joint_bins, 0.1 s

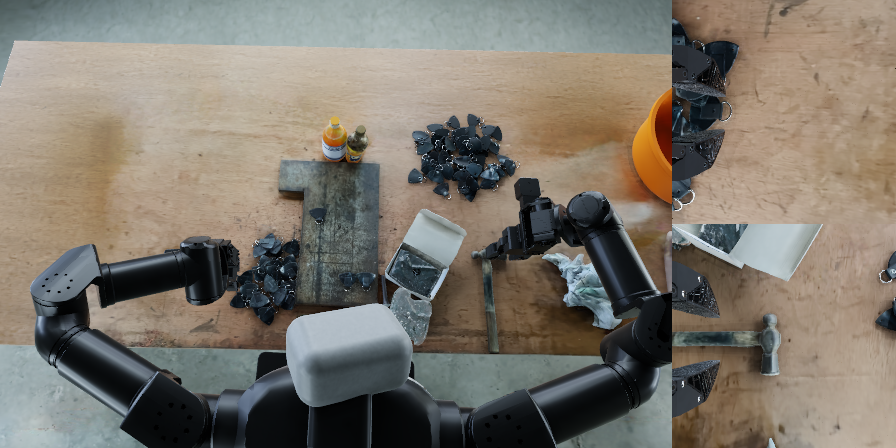R joints -85 -68 89 -80 -139 76 -48, 398 -408 130, -1 0 -100, 2 -100 0, 43. L joints -91 65 -119 -125 -150 -58 33, 336 290 23, 1 -1 -100, 100 6 1, 34. Camera 61 13 1271, 34 1 -94, 5 -100 1

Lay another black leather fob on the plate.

128 128 128 128 128 128 128 121 130 127 128 130 128 129 126 95
